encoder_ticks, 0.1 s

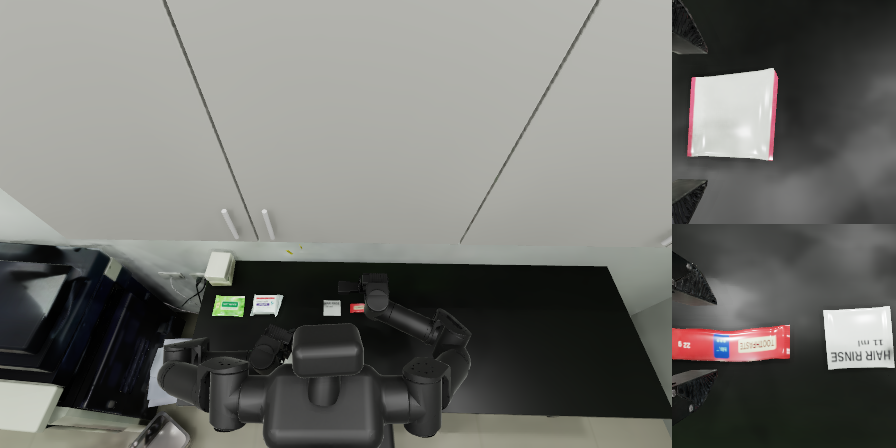R joints -40 -35 66 -110 47 67 96, 401 -144 60, 0 0 -100, 100 -2 0, 61. L joints -31 55 -89 -142 -60 67 -88, 203 164 41, -1 0 -100, -94 34 1, 106. Camera -97 -40 1403, 55 3 -83, 2 -100 -1
1590,1646,2798,793,2588,2805,3135,61,1690,2675,1041,431,1361,2813,1051,106

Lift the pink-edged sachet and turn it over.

1556,1634,2832,780,2550,2828,3114,61,1692,2675,1042,431,1360,2812,1051,104
